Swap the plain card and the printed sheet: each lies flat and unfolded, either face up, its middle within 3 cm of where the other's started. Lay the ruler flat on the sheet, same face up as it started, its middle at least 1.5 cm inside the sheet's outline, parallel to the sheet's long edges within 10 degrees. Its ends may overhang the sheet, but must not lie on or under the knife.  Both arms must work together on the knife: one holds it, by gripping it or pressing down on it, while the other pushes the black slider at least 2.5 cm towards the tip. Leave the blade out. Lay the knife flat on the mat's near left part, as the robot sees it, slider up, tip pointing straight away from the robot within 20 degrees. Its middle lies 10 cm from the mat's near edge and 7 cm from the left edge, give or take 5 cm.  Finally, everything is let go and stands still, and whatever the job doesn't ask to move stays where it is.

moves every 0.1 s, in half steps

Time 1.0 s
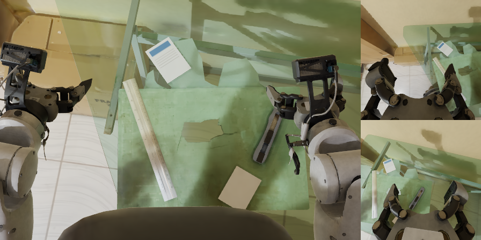C577 R558712319488558581599501515121e569708196 L441708322515557581598500481121e427704198

R496510491496504501460 L513510503498504500460
R492520481492508502460 L524522507495508503460
R480536463486514503465 L548538515491518506460
R473548450482520504484 L563550520487524509460
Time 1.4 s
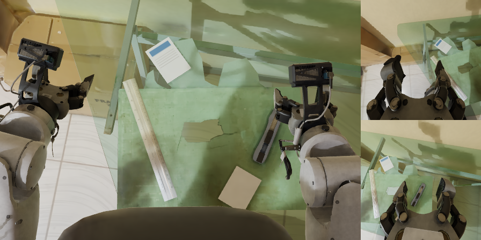C577 R557717314495563577600502505076e565708193 L448714323521561576596502472070e427704203

R462564434476524505494 L582568524482530510460
R458576423473528506500 L593576528480534510468
R450582416471530508500 L600580530480536510484
R450584414471532508500 L601580532480536512495
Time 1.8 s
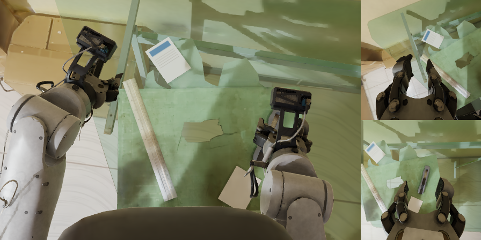C577 R551730301508575566599503485073e556707185 L464728328531572562588503452032e427703215

R449586412469532508500 L603580532480536512500
R451586412469532508500 L603578532480536510500
R452580416471526508500 L600574530482532510500
R467546450483512506500e476490484 L559540520491518506500e528478556
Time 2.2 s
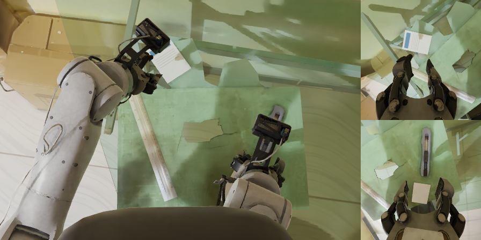C577 R543747284517587546593502462073e544703178 L485745334538582542573501432031e434698234

R472542451482512504500 L559540519491518506500
R485528466488510502500e499498494 L540532514493512504500e523478540
R476532462489504504500 L549528512496508503500
R481534455489504504500 L555536519498506502500
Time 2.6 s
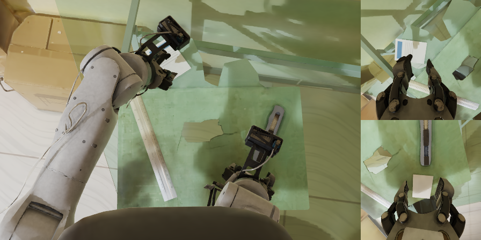C577 R538754275517592536590501456073e543702176 L496753338539585535566500425031e440693242

R485526464491502504500e503494485 L543526510e530480528
R487514478495500503500 L524512507
R490512480496498501500 L522514508
R493510485 L519508504
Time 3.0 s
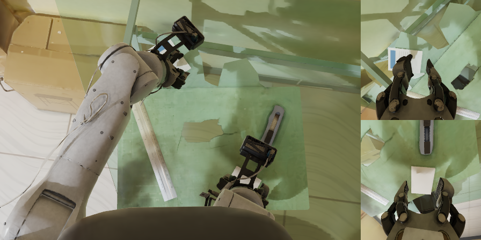C577 R536757271516593532590500456073e543701174 L501756339539585534566500424031e444691246

R499504494 L508502500
R500500498
Re491498498
hold
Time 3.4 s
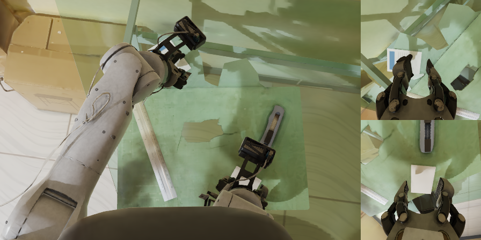C577 R535758270515594532590500456073e543701173 L502757339539585534565500424031e445690247

hold
hold
hold
R500504500496502503500 L500504500
R498508502493502504500 L500508498
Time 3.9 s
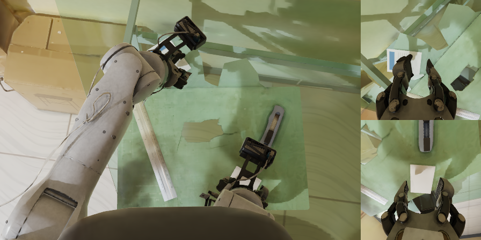C577 R536758269515594530589500455073e542701173 L502757339539585534565500424031e445690247

R496510503493500504500 L500510498
R499512504 L500510498
R498514502 L499510496
R498510500 L500506498
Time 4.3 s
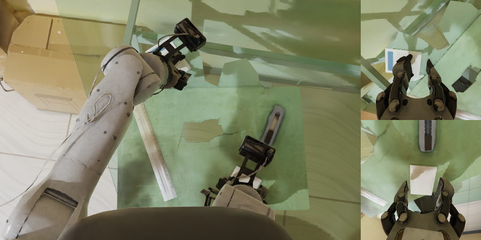C577 R535761270514595528590500455073e542701175 L502759339539585534565500424031e445690247

R500508500 L500506498
R500508500 L500506498
R500506500 L500504498
R500506500
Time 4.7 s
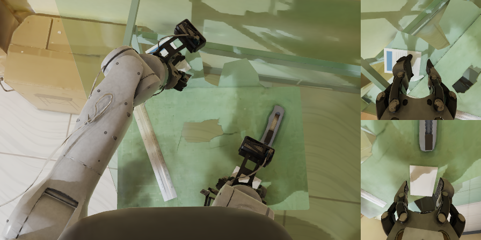C577 R535762270514595528590500455073e542701175 L502759339539585534565500424031e445690247

R500504500
R500504500
R500504500
R500506500
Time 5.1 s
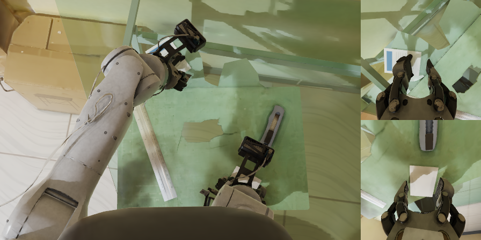C577 R535763270514595528590500455073e542701175 L502759339539585534565500424031e445690247

R500506500
R502506500
R502504500
R500500500
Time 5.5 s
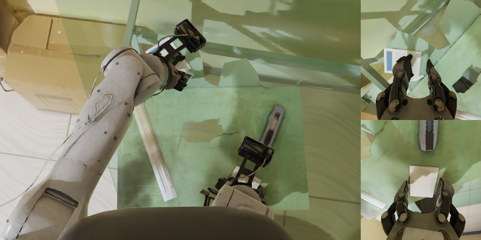C577 R535763270514595528589500455073e542701175 L502759339539585534565500424031e445690247

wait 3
R500502500498500500495 L500506500
R500504500498500502495 L500512500
R502504500498500500492 L500514500
R504502499500500500494 L500510502
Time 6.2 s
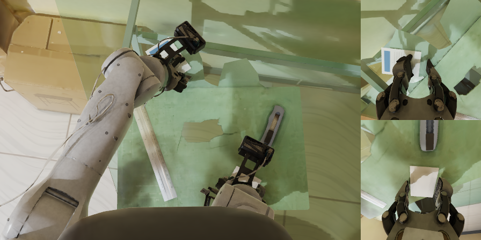C577 R535763270513595527589501455067e542702176 L502761339539585534565500424031e445690247

R502504500500500500491e508502500 L500506500498500500469e501496504
R502504498498500500493 L500506498498500500469
R500504498 L499506496498500500482
R500494498 L499504496498500500493
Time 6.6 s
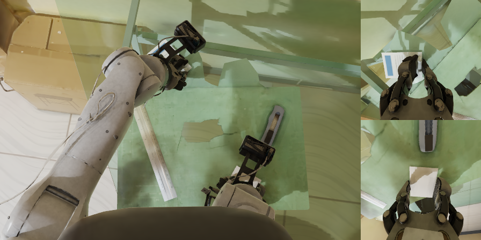C577 R535763270513595527589501455063e542702176 L502762339540585534566500424008e445689248

R499494496e504500497 L499504496498500500493e498500500
R500486500502498500500e495496495 L499504496498500500493
R500470500505498497507 L496488501
R496460499508500498500 L493470504
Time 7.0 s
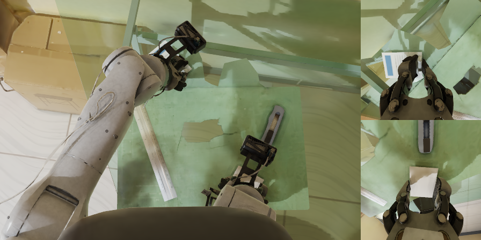C577 R536759270515595529590500456062e542701175 L502761338539586533565499424008e445689248

R494474499e511500496 L495474507e493504497
R496484499 L498474509
R500490500e509502502 L499482504e496502499
R499486504504500497500e502500498 L498474509
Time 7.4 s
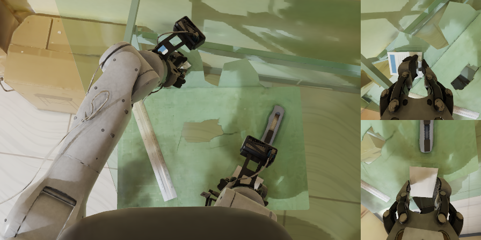C577 R536755270515594531590500456062e543701174 L501757339539586533565499424008e444690247

R500490502 L497482505
R496496501 L499488506
L498496502
L498496502
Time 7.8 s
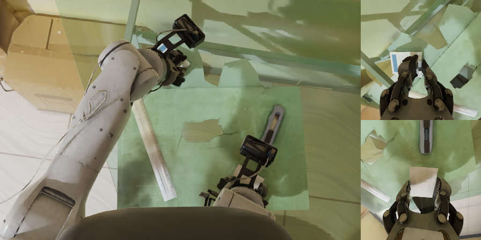C577 R536754270516594532590500456062e543701174 L501755339539586533565499424008e444690247

L498496502
L501496504
L500498502
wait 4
R515498505500496500500 L506486491502502502493
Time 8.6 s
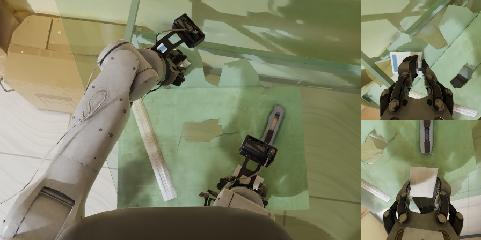C577 R535754270515594531590500456062e544701174 L501754339539586534565500424008e444690247

R531498510502494500500 L514474477500506502493
R564496522504488499500e518504500 L529458451500512500493
R586494529504482499500e527506505 L540446435500516500493
R614492536506482499500 L555458409500524502493
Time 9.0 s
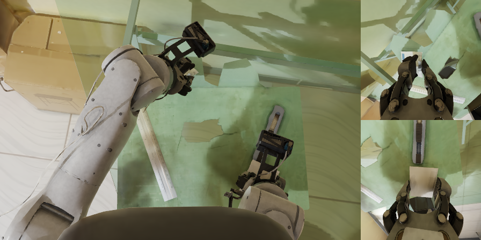C577 R547754274509594534594503467062e549703175 L507745329541586530558501419008e444694241

R629490543507478496500 L567472390500528502493
R636488548509476494500 L577494376498532502493
R633488550509476494500 L578506374498534502493
R610490557507476494500 L575510370498532502493
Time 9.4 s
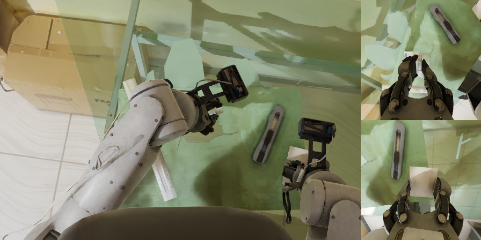C577 R570753283503592540599503486062e564705180 L521744305545587520539501408008e445699231

R587490566507474494500 L575510370498532502493
R547490578507472496500 L569520369498530502493e497512466
R522492585507474496500 L561530371498524502493e493512465
R480492600508472498500e546502583 L540552377499516504493
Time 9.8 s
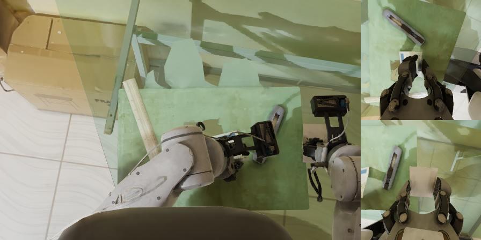C577 R577752298495590544600502506062e574706193 L534748280546588512522501402008e445702223

R455494607508472498500e535498593 L528566380498508502493
R439492612508470498500 L515564395
R433492612508470498500 L512552408
R439492598508476498500 L511530434
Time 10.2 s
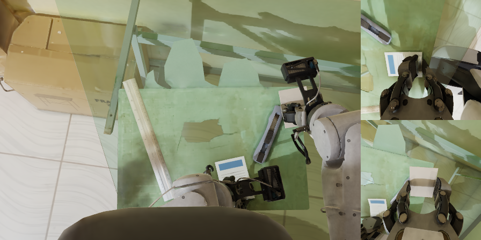C577 R566752317488588546597501525062e578706210 L537759263546588511520501402008e442704213

R447494582506480501500 L508518449
R463494559504486501500 L505506474
R475494540502490500500 L502504487
R488494521e506492521
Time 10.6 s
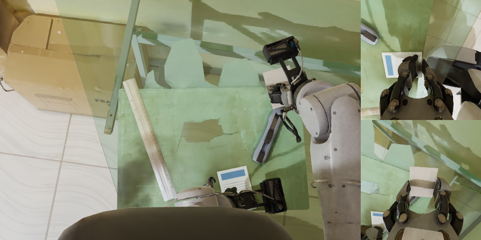C577 R557752329482587546593500536062e576704222 L538761257546588510520501402008e442704210

R496494509e510496508
R503496504
R503498504
R503498504
R503496504
hold
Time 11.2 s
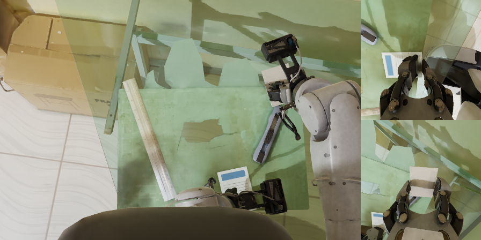C577 R557752330482587546593500536062e577703223 L538761257546588510520501402008e442704210

hold
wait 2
R486500503 L500500500500500500519
R473502508 L500500500500500500519
R446504513 L498484500500500500515
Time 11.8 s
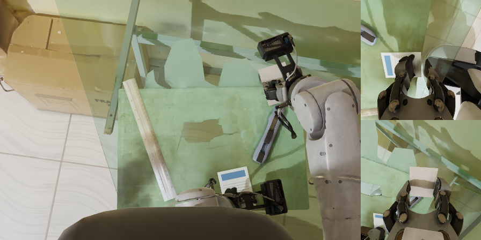C577 R555752331483587546593499536062e576703223 L538761256546588510519501402023e442704210

R426504519 L495468503
R399502525 L479458508
R384502530 L462458512
R372502530 L426468519
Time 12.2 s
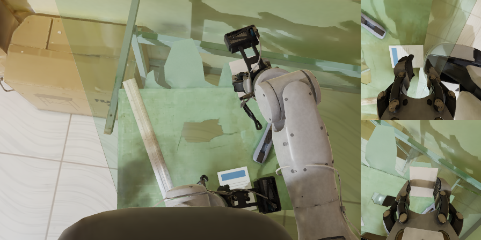C577 R536753336483587546594499535062e565703231 L532753257546588509519500402026e437704208

R370502533 L403476524
R370502533 L377480529
R370500531 L372476530
R381500528 L366476536502496500500
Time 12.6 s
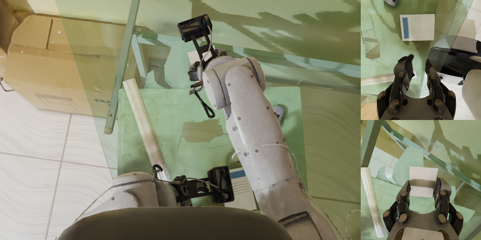C577 R511754343483587547594499535062e551698239 L508749262546588509519500402026e419702206

R391500526 L367476538
R420504518 L370476543504490499500e397460497
R439508512 L374474550504486497500e402452498
R461514508 L375474558504482497540
